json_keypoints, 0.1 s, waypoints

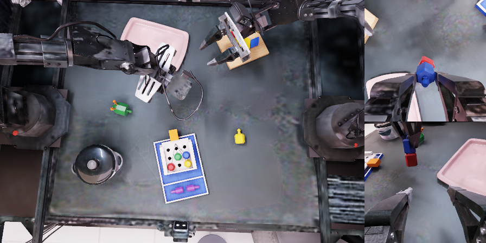R 201 -59 78, -44 86 -26, 90 42 -13, 50. L 111 50 89, 7 -36 -93, -86 45 -24, 26. Camera -104 4 708, 15 1 -99, 4 -100 0
{"right": {"points": [253.7, -161.6, 109.8, 169.7, -73.1, 82.6, 232.3, -44.0, 73.4]}, "left": {"points": [102.3, 92.8, 201.1, 91.1, 60.2, 83.9, 130.6, 39.6, 94.8]}}

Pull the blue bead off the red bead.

{"right": {"points": [248.4, -158.4, 108.0, 163.5, -70.3, 82.1, 226.6, -40.6, 72.2]}, "left": {"points": [105.4, 108.1, 196.3, 104.9, 50.5, 89.5, 136.6, 40.0, 100.9]}}
